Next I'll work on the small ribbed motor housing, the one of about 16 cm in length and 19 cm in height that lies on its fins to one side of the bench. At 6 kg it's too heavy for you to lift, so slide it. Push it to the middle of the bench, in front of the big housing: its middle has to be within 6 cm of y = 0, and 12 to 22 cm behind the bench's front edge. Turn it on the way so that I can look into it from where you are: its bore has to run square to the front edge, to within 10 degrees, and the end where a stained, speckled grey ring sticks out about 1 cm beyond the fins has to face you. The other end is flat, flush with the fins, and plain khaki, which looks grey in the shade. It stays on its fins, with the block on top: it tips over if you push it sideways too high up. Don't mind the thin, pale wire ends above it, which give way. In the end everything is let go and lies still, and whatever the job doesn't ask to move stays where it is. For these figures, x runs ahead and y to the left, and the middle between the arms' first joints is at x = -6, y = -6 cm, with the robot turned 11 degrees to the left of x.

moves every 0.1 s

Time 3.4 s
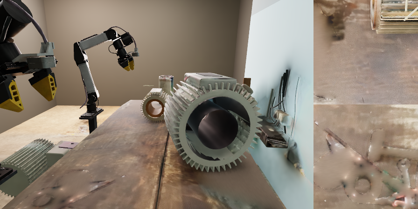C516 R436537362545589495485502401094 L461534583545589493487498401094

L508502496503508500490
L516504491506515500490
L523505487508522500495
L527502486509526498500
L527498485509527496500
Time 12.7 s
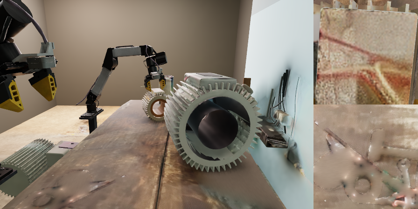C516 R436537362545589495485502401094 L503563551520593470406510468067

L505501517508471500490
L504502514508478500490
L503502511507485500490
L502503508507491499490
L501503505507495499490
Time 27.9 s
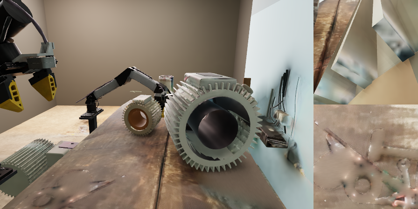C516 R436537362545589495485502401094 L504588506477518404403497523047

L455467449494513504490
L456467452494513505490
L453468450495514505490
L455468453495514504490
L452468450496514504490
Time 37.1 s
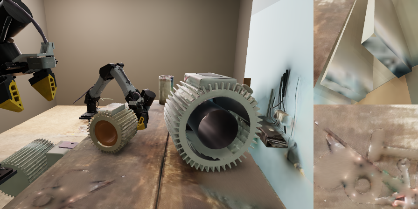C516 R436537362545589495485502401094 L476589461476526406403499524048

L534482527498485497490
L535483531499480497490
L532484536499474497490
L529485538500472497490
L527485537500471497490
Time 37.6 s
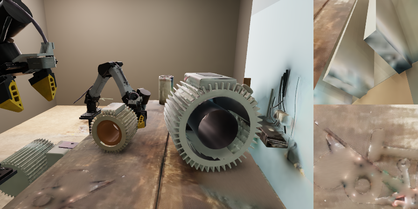C516 R436537362545589495485502401094 L476588465490525404401499510048

L524486536501471497490
L521486535501470497490
L518487533500470498490
L516487532500470498490
L514488531500470498490
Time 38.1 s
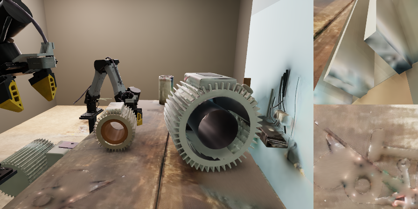C516 R436537362545589495485502401094 L474588473513526404401499486048

L512488530500470498490
L510488529500469498490
L508488529499469498490
L507488529499469498490
L506489528499469498490
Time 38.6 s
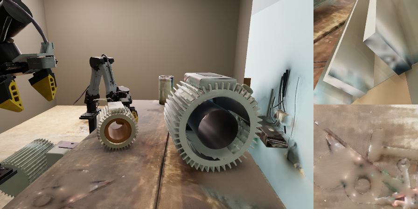C516 R436537362545589495485502401094 L470588478536527411407499462048

L505489528499469498490
L504489528498469498490
L502489529498469498490
L501489529498469498490
L499489529498469498490
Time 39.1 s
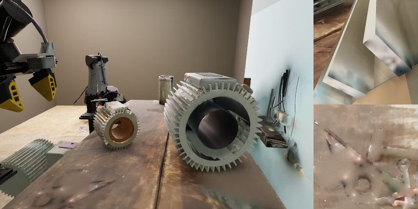C516 R436537362545589495485502401094 L465589481557528422419499441048

L498489529497469498490
L497488529497469497490
L497488529497469497490
L496488530497469497490
L495488530497468497490
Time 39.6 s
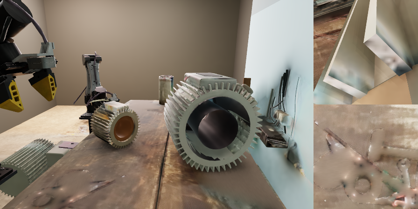C516 R436537362545589495485502401094 L460589484574527439436499423048

L494487530497468497490
L493486529497468496490
L493486527497469495490
L492484526497469494490
L491483525497469494490
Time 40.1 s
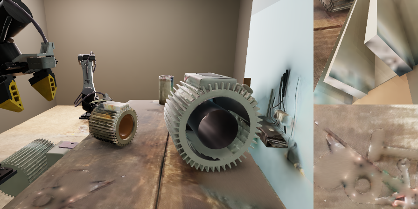C516 R436537362545589495485502401094 L453589485587528459458499409047

L490482522497469493490
L490480521497468491490
L490478518497469489490
L490476516496470487490
L491475513496472487490
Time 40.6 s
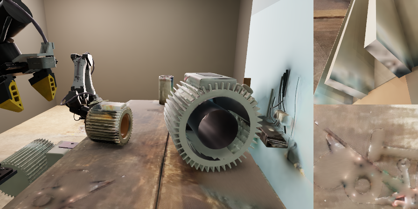C516 R436537362545589495485502401094 L444589483593531482481500402047

L493475511496475486490
L499476512495480485490
L507481514495487486490
L511485514496491488490
L511487515498492489490
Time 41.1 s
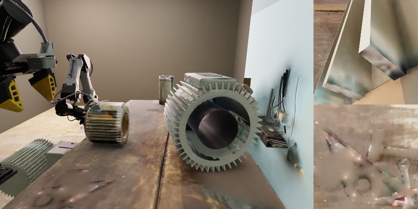C516 R436537362545589495485502401094 L440589482594532494493501400047

L511490514498493490490
L512492513498493491490
L512496513500494492490
L512499513500494494490
L512501513500494495490
L512501513500494495490
L512501512500494495490
L512501512500494495490
L512501512500494495490
L512500512500494495490
L512500512500494494490
L511500511499495495490
L511500511500495495490
L511501512500495495490
L511501512500495495490
L511501512500495495490
L511501512500495495490
L511501512501495495490
L511501512500495495534
L511501512500495495534
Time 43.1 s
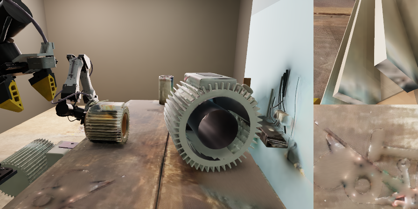C516 R436537362545589495485502401094 L442588483596529496496500400070

L509502510501496497520
L501503504
L500502503
L500502503
L485502499502502501500
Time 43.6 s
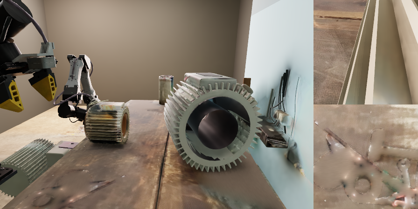C516 R436537362545589495485502401094 L443588484596527498498499400080

L471502495502504501500
L470501491499505501500
L460499488497506505500
L451498487499507509500
L456500486496507509500
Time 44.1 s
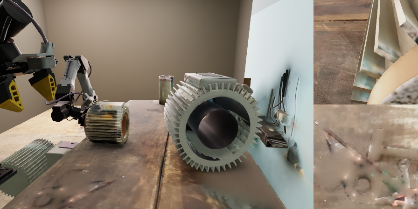C516 R436537362545589495485502401094 L437586487597525501499508400081

L459492485493506515500
L461481487497506521500
L460470488498509525500
L458460488496511527500
L458452492497513528500
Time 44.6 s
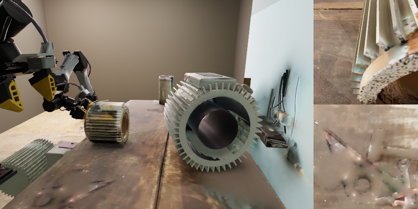C516 R436537362545589495485502401094 L428577485592540496494504400081

L458452495499516528500
L463470495501514522500
L468485494502513517500
L472497494503511512500
L474499495503510510500
